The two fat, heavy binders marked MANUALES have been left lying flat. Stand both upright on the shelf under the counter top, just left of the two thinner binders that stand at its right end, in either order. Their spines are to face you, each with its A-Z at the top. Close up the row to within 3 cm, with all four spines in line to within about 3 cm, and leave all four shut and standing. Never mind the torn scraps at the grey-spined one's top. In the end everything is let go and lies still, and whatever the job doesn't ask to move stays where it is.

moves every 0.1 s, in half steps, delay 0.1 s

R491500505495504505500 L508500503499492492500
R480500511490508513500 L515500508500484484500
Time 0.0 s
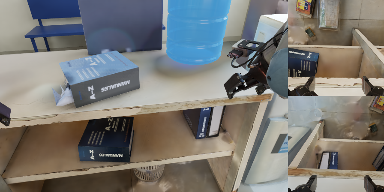C534 R572587376494587548401502485087 L394592353495589545401501487087

R456502524478518527489 L532500519499466465489
R436500535468526540489 L547496527497450449489
R416502546456536550480 L559494535496434433480
R403502554447542557480 L571494541494424420480
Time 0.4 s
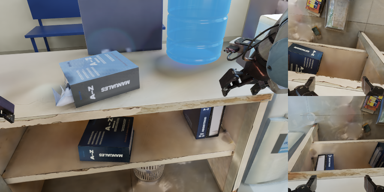C534 R568587378488590542401491492083 L397592355500590544404512475084

R392500561443548560481 L576492546493418414478
R385500564439550560483 L578492548491414410482
R381500567435552559481 L578490548487414409479
R379498569433554559483 L578488548486414407483
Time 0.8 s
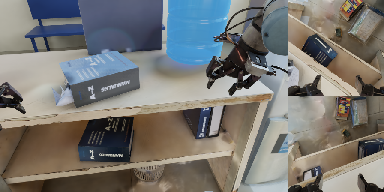C534 R556587385472593525407468515064 L406591360516588545427541446065

R378498571429554556481 L576490548484416407479
R376496573429556556482 L574488547482416404482
R376494573425556554482 L572486549480418404480
R376492575425556554484 L570484549478420402483
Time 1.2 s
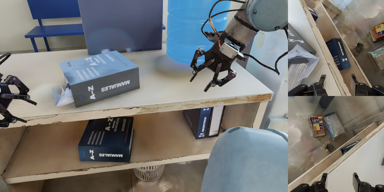C534 R541587393453588507423455546046 L415590366533581549470558424047

R373492576424554551489 L568482548476422401486
R373490578422554551490 L566482548474424401490
R373490580420554551500 L564480548473426399494
R373488582418554550500 L562480548471428399500
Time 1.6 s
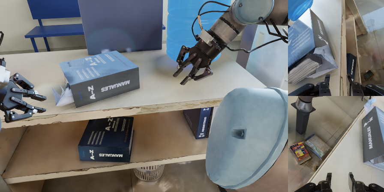C534 R526586402435576494447460575033 L424588372547569555521552417033

R376486583418552548500 L560480545471432399500
R379486581420548547500 L558478545470436401500
R399488570431540540500 L547482537476448416500
R417490556445532532500 L538484530480458430500
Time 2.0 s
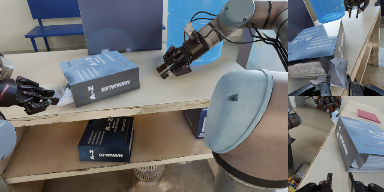C534 R511585412419557487472480594032 L431585377555554563561525425031

R444492538462522523500 L526490518487474454500
R466496525476514513500 L517494511492484471500
R482496513487508508500 L509498505494492485500
R491498507493504503500 L504500503497496491500
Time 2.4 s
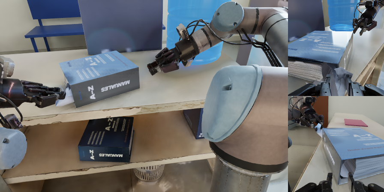C534 R504584417412546487483496599032 L435584380558545568574505433031

R495498503
hold
hold
hold
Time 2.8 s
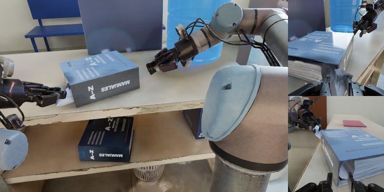C534 R503584418411545487485498599032 L435584380558545568575502434031

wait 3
R490506499 L505504507
R481510495498498498500 L510510512498500500500
R465520493496498497500 L519518523496500499500
R449528488494498497500 L528526530494500497500
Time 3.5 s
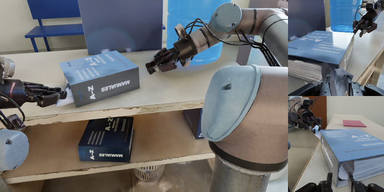C534 R502584418412545487485498599032 L435584381558545568575502434031

R442532485494500497500 L537530538
R436536482 L542532543
R434536480 L548532546
R435536478 L552534546
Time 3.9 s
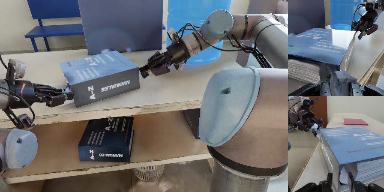C534 R495588417412546486484500599032 L439588385559546567575500434031

R442532479 L547530539
R450528480 L541526534
R466518485500500500468 L529518523500500500469
R477510489500500500468 L520512515500500500469
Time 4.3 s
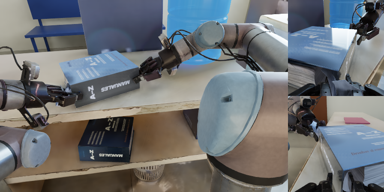C534 R488592415412546486484500599032 L444591390559546567575499434031

R487504494500500500468 L511506508500500500469
R493502495 L508502503
R496500497500500500483 L504500503500500500480
R498500498500500500484 L504500501500500500484
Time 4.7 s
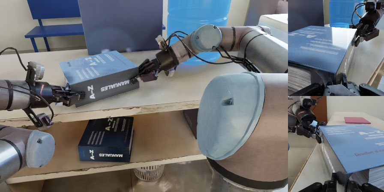C534 R486592414412546486484500599016 L446592391559546567575500434016

R498500498500500502484 L504500501500500500484
R499500496498500502484 L504500501500500500484
R499500496
R499500496
R497500495
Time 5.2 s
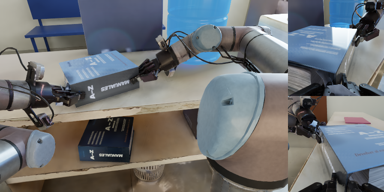C534 R486592414412546486484500599016 L446592391558546567576500434016

R496500497
R496500497
R496500497
R496500497
R496500497
R497500495
R497496493 L502496498
R497492491 L503492496
R498480486 L503478490
R499466480 L504466484
R503452456500502500490 L508450463500504500490
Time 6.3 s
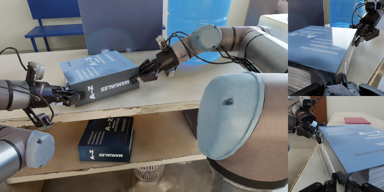C534 R486592413412545486484501599016 L446592391558546567576499435017

R508438434500504500490 L508436445
R512434395500510502490 L509430412500510502490
R515434361500514502490 L511428384500516502490
R516436326499520504490 L509426358499522504490
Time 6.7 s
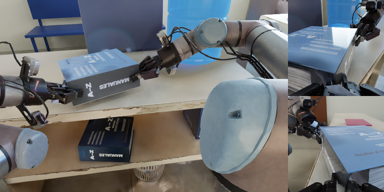C534 R487586406412546487486501599016 L446586385559546566575499433017

R515436302499524504490 L506426339499526504490
R514442286497528504490 L504430327497530504490
R513446275495530503490 L502434320498532502490
R512454269491532503490 L501442316492532501490
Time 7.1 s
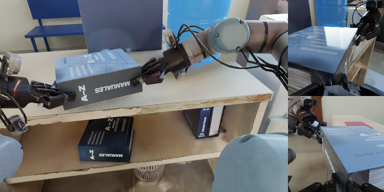C534 R490578384411545495495502600016 L447578367565548559568500426018

R510460267488532502490 L502448312488532498490
R510480267480530499490 L504468311481530495490
R510496267472528498490 L506484309473526494490
R514534282460524496490 L511520318463522492490
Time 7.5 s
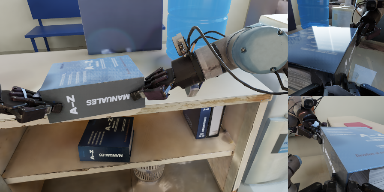C534 R492573356411545504508507599016 L447572345572551548557495418018

R516564294452520495490 L516548326454518493490
R521608331448514498490 L521588356450512497490
R524644364445508500490 L528620381447508500490
R529676413450502507490 L534646424453504505490
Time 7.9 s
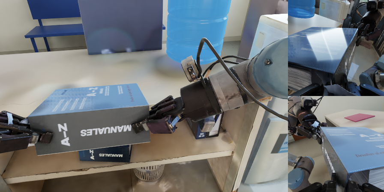C534 R494579332412547504517524595017 L449578324576556532551479416018

R531698454458498512490 L538662459460500512490
R537708497469496520490 L544666501471498518490
R540712530478496525490 L550666530480496523490
R546710559489496531490 L558656557490496529490
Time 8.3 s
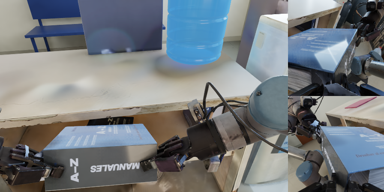C534 R498602325410543495516542589017 L453597318574564521551466421018

R551708580497498536490 L567650579497498534490
R560700598506502539490 L579638597506500539490
R569692609512504542490 L591628611512502542490
R581678619518508545490 L607612621518506545490
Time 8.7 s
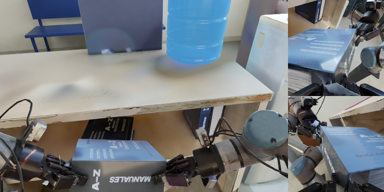C534 R505627334405530492508546588017 L461615327564574519556471422018

R593668625519512547490 L622600629522508546490
R608652627521516548490 L640586636523514548490
R619640627521520550490 L655572640523518548490
R629630624523526550490 L669562640523524548490
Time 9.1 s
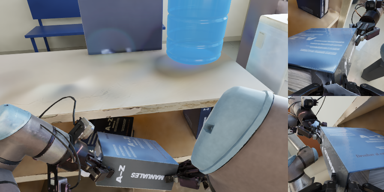C534 R516647349401512497502540591017 L474628342550584524558488419018

R636622621523530550490 L679554640523528548490
R633620615521532550490 L680554636523530550490
R627620610521534552490 L679556632523532550490
R607616597517532547490 L659560617520530545490
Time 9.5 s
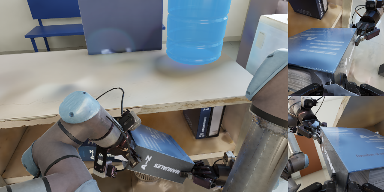C534 R532661365401491508505532595017 L494635359534590527549508413018

R588612586516528543490 L637562601516528541490
R561594564509522532490 L600558576512522530490
R540578546507516523490 L571554553509516522490
R522556530504510515490 L546542533506510513490
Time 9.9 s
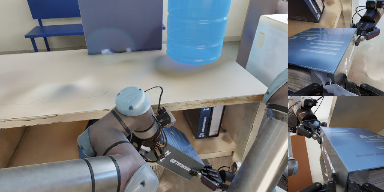C534 R543675375405473518511527596017 L510643372521593531537521410018

R511540518501506508490 L528532518503506507490
R505524509 L517520509
R499514504 L512510504
R498506500 L508504501
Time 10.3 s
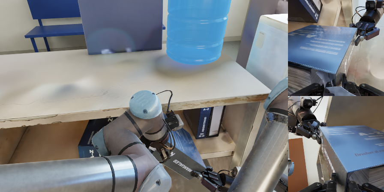C534 R545681378407469521513526596016 L514647375518593532533524409016

R498500500 L508500501
R502500498500500502514 L506498501
R504500499500500502509 L506498501
R523506497500500502518 L510496501
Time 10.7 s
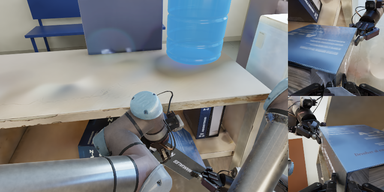C534 R545681378407469521513526596016 L514648375518593532533524409016

R539512496500500500518 L512494502500500502490
R568522492500500500512 L530484504500500512490
R589530489500500500508 L548476505498500524490
R604528483 L579464510498500540490
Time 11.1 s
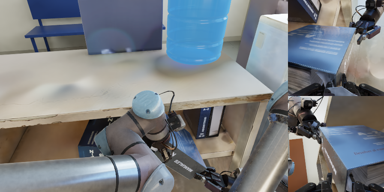C534 R550683378407468521513526596034 L516647375517594531532525409016

R610526478 L605456512496500554490
R609514474 L627456517495500564490
R605504471 L639458519494500570490
R601494471 L644466521493500574490
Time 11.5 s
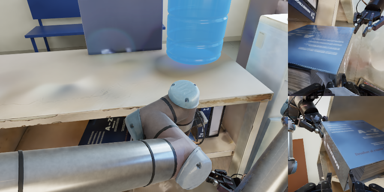C534 R562686376407468521513526596034 L527643377498596529527529408015

R599488470 L648474522495502574490
R597484470 L636484526498500568490
R597480470 L621490528503500561490
R589480471 L588494531513500546490
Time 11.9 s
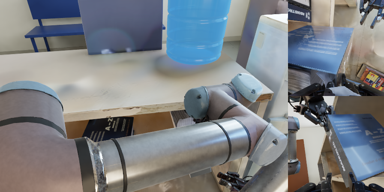C534 R574685373408468521513526596034 L544640379469591526518533407014

R581480474 L559496535521500535490
R561484481 L535498536529500524490
R544488486 L519500537532500515483
R528492490 L509502534529500510482
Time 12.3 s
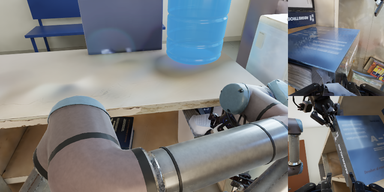C534 R584683370408468521513526596034 L553639383455583532512541410019

R515494494 L501506533525500506481
R509496495 L498506524518500505480
R505496497 L502502512512500502480
R502498498 L503500509508500501479
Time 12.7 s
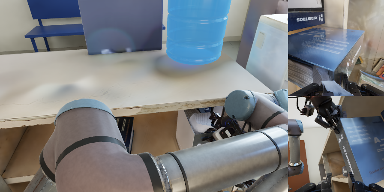C534 R586682369408468521513526596034 L553640386452578540510551414021

L503498505
L504498503
hold
hold
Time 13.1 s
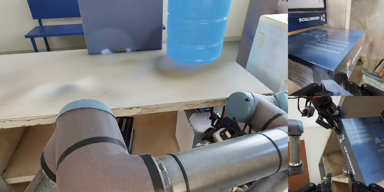C534 R586682369408468521513526596034 L553640387451577542510552415021

hold
L502500500
L500502500
L502502500500500500514
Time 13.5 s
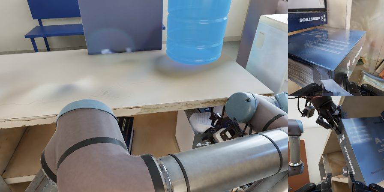C534 R586682369408468521513526596034 L553640387451576542510553416022

L502500498
L509488491498500500512
L516476484498500500512
L526458472498504498513
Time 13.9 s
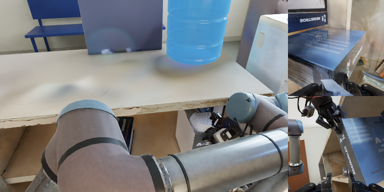C534 R586682369408468521513526596034 L554640387451576543510553416029

L534448461496506497500
L536446451495524491500
L533446444494542485505
L525460441493566477510
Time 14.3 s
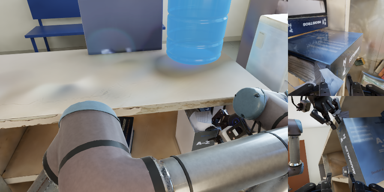C534 R586682369408468521513526596034 L558634383454577544508553415034

L517480440492584471510
L508508445495598469516
L503530450496604469514
L496554459502606470514
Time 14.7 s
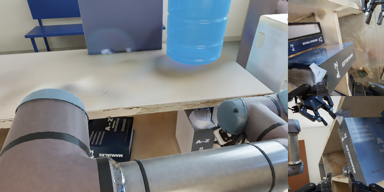C534 R586682369408468521513526596034 L561631377478582552486551415043

L491572466506606471512
L485590478510606471514
L480602487514604472511
L474616498521602471513
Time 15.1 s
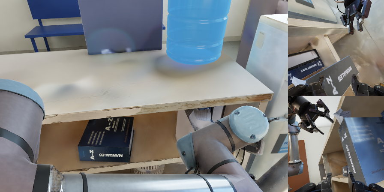C534 R586682369408468521513526596034 L561640373513582555458555428055

L471628506524600471511
L470642512534592473508
L471656516540586474506
L482660515552564479500
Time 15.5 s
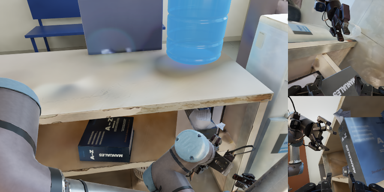C534 R586682369408468521513526596034 L559655374545574551441567455066

L490662513559546484500
L499640508556524490500
L504616503550506493500
L505578497535500497500
